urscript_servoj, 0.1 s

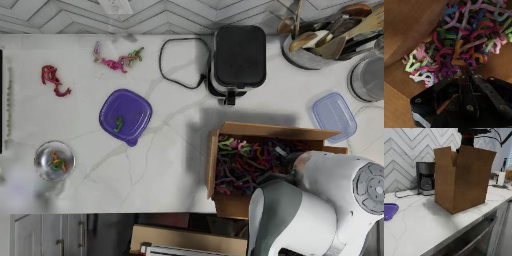R joints -1 -8 -11 -108 1 100 28, 508 -106 256, -2 2 -100, 65 76 0, 4. Camera 542 154 967, 3 -2 -100, 15 -99 3
servoj([-0.0178, -0.1461, -0.1976, -1.8814, 0.0139, 1.7449, 0.4865])
rq_move(242)

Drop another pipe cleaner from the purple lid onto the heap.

servoj([-0.0282, -0.1812, -0.2035, -1.9573, -0.0158, 1.8125, 0.4848])
rq_move(254)
